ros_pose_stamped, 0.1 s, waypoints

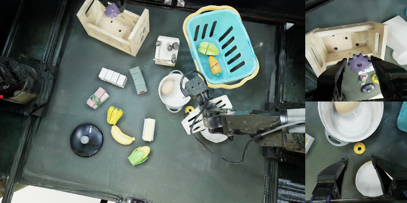R 8 -131 58, 23 20 -95, 65 -76 0, 49. L 274 179 164, -4 -17 -98, -32 -93 18, 51. Camera -107 -10 699, 19 4 -98, 17 -98 0
right_pose: {position: {x: 0.0079, y: -0.1308, z: 0.0579}, orientation: {x: -0.927, y: -0.342, z: -0.144, w: 0.054}}
right_gripper: {position: 0.0492}
left_pose: {position: {x: 0.2735, y: 0.1791, z: 0.1638}, orientation: {x: 0.982, y: -0.165, z: -0.004, w: 0.089}}
left_gripper: {position: 0.0515}

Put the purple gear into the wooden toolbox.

right_pose: {position: {x: 0.0079, y: -0.1308, z: 0.0579}, orientation: {x: -0.926, y: -0.345, z: -0.143, w: 0.052}}
left_pose: {position: {x: 0.2790, y: 0.1812, z: 0.1477}, orientation: {x: 0.985, y: -0.149, z: -0.012, w: 0.088}}
left_gripper: {position: 0.0107}
